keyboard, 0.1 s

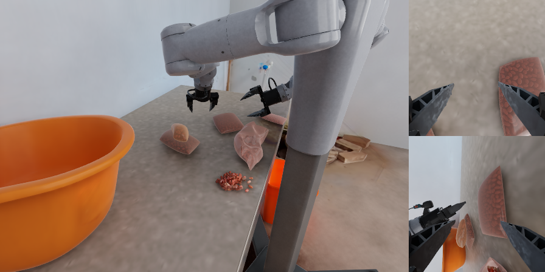R 192 394 1016, -90 44 5, 44 90 -2, 82. L -14 413 1015, -9 91 41, 98 0 20, 83. Camera 486, 0 47 88, 100 0 0

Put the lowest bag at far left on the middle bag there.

R> a2 f11 w1 x14 L> d1 f9 w1
